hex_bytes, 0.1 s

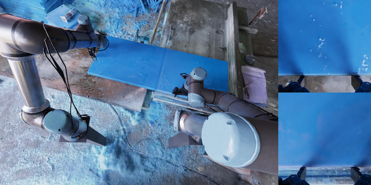R 317 889 393, 0 100 0, 96 0 -27, 88. L -338 894 796, 0 100 0, -27 0 -96, 88. Camera 908, 2 90 44, 100 -2 0

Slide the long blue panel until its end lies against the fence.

80280E80080080080000080A8038027FB7F47F1000
